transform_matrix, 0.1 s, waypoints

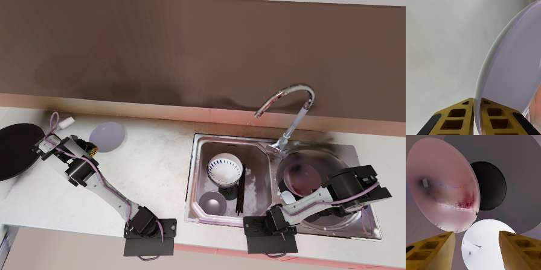R 124 -480 134, 46 0 -89, -89 -5 -46, 44. L 349 524 235, 52 -40 -75, 60 -46 66, 4. Camera -169 27 1145, 54 -1 -84, -2 -100 -1
right matrix: 0.044 -0.887 0.460 0.124 -0.999 -0.047 0.003 -0.480 0.019 -0.460 -0.888 0.134; gripper: 0.044
left matrix: 0.611 0.596 0.521 0.349 0.792 -0.458 -0.404 0.524 -0.003 0.660 -0.752 0.235; gripper: 0.004

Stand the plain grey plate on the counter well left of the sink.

right matrix: 0.001 -0.884 0.468 0.122 -1.000 0.011 0.023 -0.481 -0.025 -0.468 -0.884 0.128
left matrix: 0.616 0.610 0.498 0.346 0.788 -0.467 -0.401 0.524 -0.012 0.640 -0.769 0.230; gripper: 0.000
